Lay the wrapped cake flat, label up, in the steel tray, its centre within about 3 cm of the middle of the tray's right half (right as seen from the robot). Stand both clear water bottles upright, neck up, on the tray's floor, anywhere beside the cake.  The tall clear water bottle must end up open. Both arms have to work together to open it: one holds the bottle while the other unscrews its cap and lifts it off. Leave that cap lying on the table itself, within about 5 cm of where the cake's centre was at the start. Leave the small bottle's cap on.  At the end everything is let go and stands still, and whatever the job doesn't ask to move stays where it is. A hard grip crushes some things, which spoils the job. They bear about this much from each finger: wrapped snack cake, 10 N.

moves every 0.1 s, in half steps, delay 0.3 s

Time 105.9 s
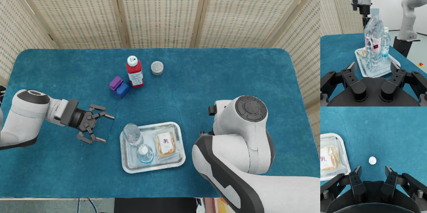C568 R550690294500600499600500500060e555553204 L453690306591531474472499404085e409573255

R499504503
R499504503
R499504503
R499504503
R499504503
R499504503
R499504503
R499504506
R499504506
R499502506
R500500507
R500498507
R500498507
R500498507
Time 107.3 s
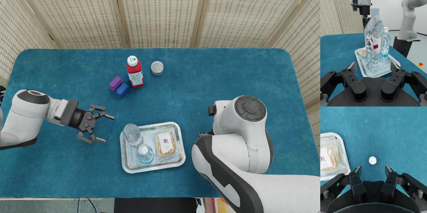C568 R550691294500600498600500500060e556553205 L453690306591531474472499404085e409573255

done
